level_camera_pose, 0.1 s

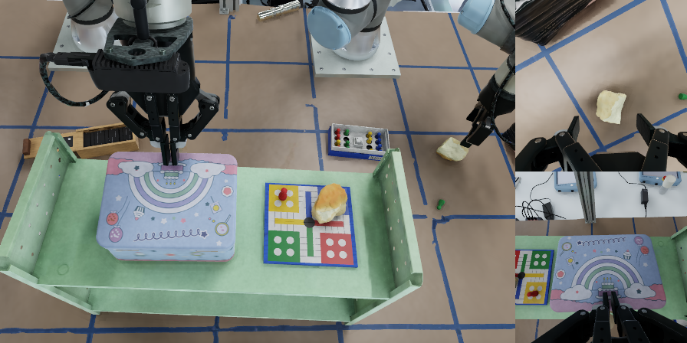R -94 424 261, -1 93 -38, -100 0 1, 8. L 536 724 527, 0 100 0, -44 0 -90, 81. Camera 807, 4 87 49, 100 -5 0
R477606315499593462400500501008 L634681382500600500456500410081

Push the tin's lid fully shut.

R477609316499593462400500501008 L634681382500600500456500410080
